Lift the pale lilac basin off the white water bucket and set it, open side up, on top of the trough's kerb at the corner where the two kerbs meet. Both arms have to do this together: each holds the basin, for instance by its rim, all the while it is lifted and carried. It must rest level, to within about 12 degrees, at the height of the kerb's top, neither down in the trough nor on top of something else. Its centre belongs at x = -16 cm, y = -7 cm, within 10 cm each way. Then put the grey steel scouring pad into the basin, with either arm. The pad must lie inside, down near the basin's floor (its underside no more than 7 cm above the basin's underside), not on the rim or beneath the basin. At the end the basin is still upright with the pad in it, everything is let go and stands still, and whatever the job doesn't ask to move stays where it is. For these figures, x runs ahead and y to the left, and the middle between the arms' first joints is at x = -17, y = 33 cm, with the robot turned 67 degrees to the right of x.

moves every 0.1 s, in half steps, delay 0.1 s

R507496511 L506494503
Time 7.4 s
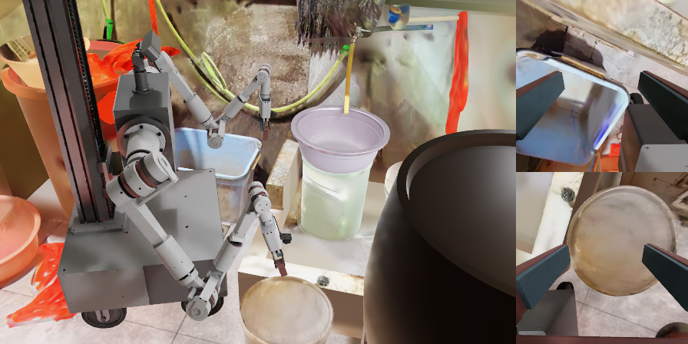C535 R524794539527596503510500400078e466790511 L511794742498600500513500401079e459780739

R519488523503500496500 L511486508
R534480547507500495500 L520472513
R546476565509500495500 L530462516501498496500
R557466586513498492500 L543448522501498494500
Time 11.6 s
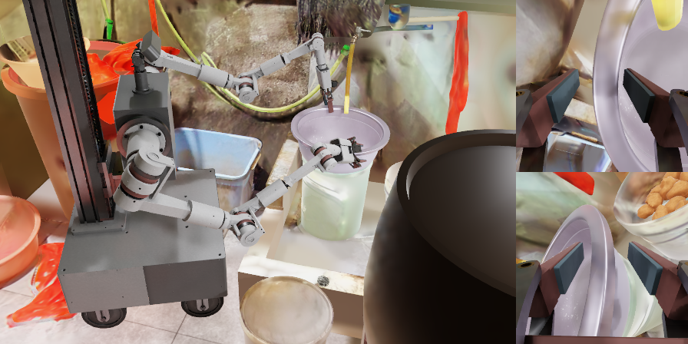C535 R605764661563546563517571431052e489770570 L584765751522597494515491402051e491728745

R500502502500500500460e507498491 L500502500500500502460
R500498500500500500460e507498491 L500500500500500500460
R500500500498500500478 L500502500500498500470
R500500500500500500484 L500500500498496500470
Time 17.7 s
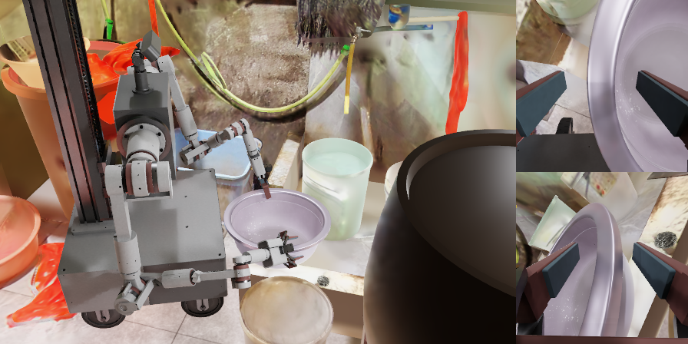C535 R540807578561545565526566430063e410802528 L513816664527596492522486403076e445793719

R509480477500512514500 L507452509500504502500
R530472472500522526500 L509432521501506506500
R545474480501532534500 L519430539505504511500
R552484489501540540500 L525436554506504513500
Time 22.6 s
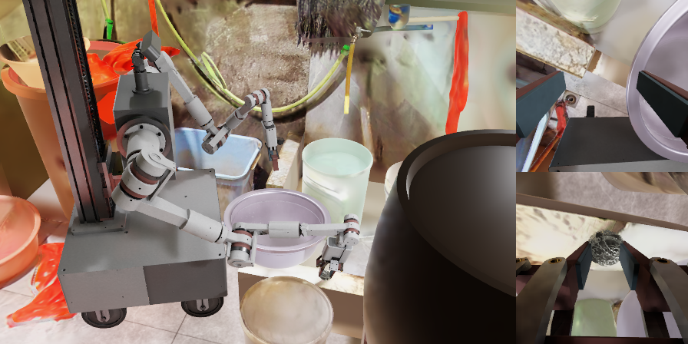C535 R564837573484596522402483506031e490773555 L521795684513599495518492402077e464778726

hold
hold
R502486500
R506474501
R510450501
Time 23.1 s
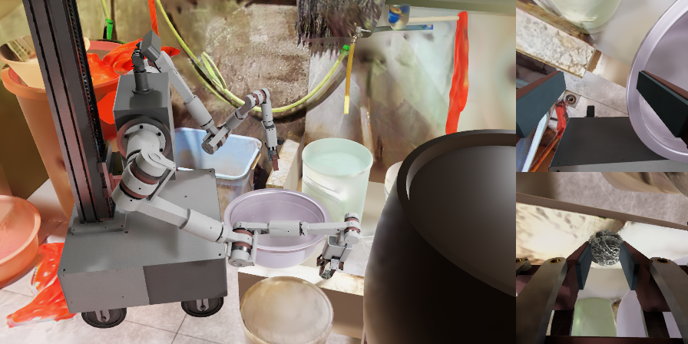C535 R564835574484596522402483506031e491772556 L521795684513599495518492402077e464778726

R510428501
R510406501
R506390503498500498490
R494386511497500495490
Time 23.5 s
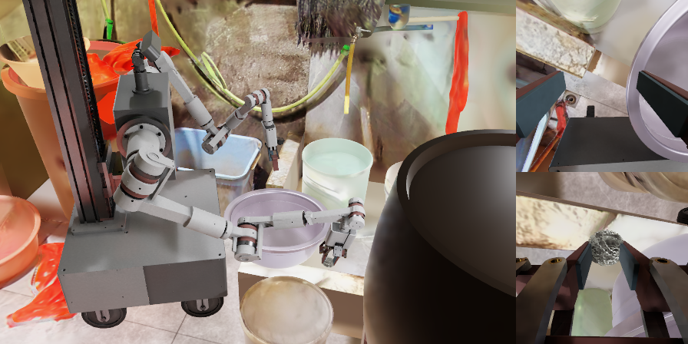C535 R565818574484596522402482506031e495767557 L521795684513599495518492402077e464778726

R483388520495500495490
R460412543495500495490
R445432563495498495490
R433476578495498495490
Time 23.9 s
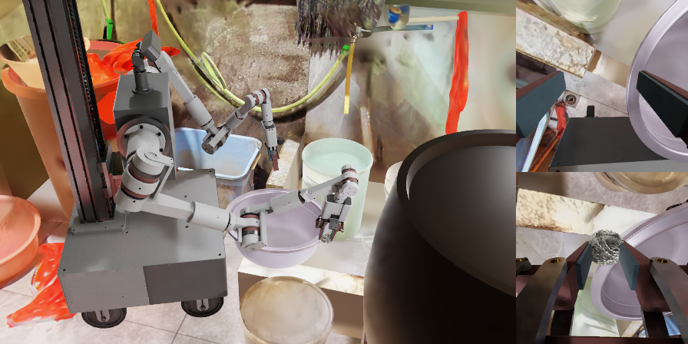C535 R560796580488598518401486507031e496764564 L521795684513599495518492402077e464778726

R428512587495498495490
R426542581495498495490
R427562575495498495490e426558524
R431580559494498497490e427560504
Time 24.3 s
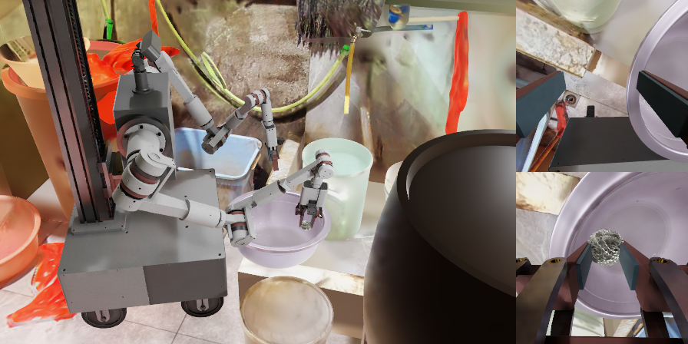C535 R544799598491599514401489507031e483771575 L521795684513599495518492402077e464778726

R439592548494498499490
R444600539
R449604531498500500490
R458602525e444546470
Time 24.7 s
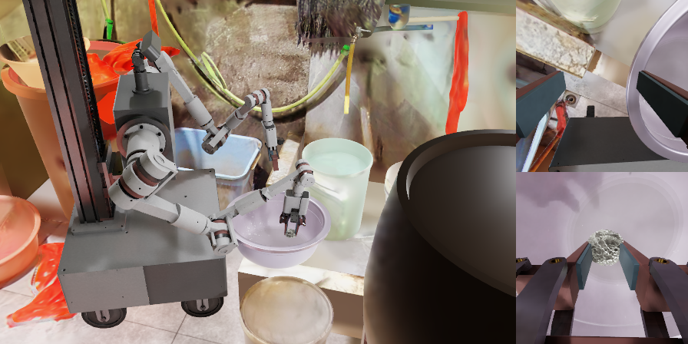C535 R533819607492599510401492508031e468783576 L521795684513599495518492402077e464778726

R463600519e457542460
R475580507
R486560502
R491540505
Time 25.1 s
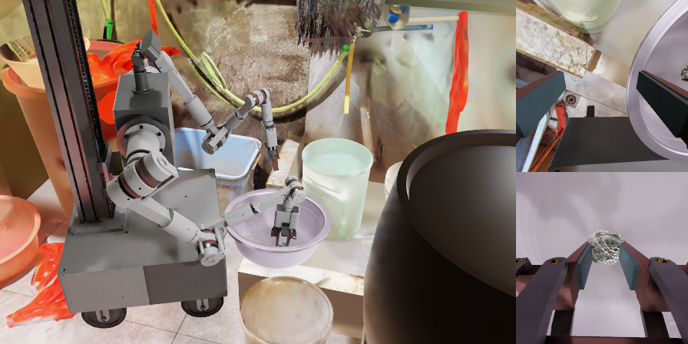C535 R526838611492599510401492508030e458790572 L521795684513599495518492402077e464778726

R494528503e502510472
R496514501e507508475
R501504494
hold
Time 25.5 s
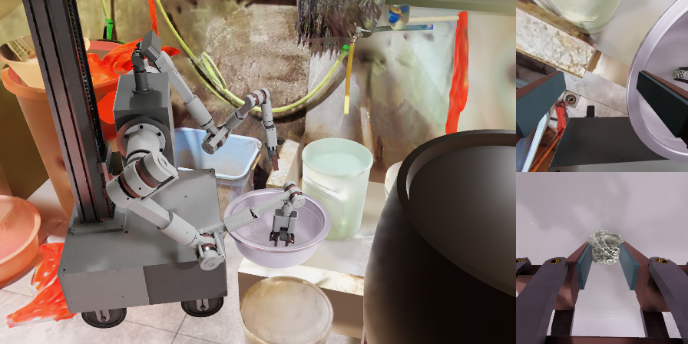C535 R525843611492599510401491508030e457791568 L521795684513599495518492402077e464778726

hold
hold
R500500500500498500533
R500498500500498500534
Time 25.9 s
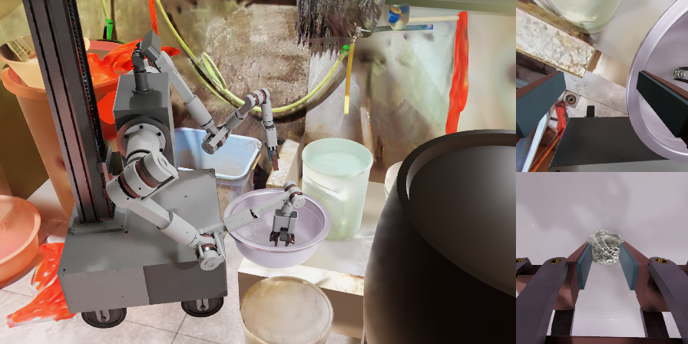C535 R525843611492599509401491507032e458791568 L521795684513599495518492402077e464778726

R500498500500500500529
R500500500500500500510e509504479
R500486498e517502476
R503474494
